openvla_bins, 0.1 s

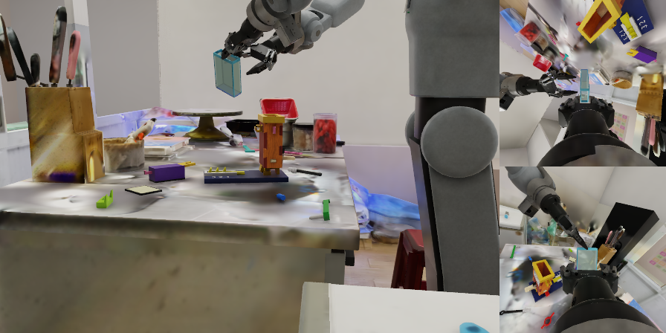R -33 -262 1236, -69 50 -52, -72 -47 51, 80. L -54 -281 1180, -45 25 86, -70 50 -51, 28. Camera 236, 0 -98 -18

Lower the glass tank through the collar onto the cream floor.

129 127 129 128 128 128 202 128 128 128 128 128 128 0
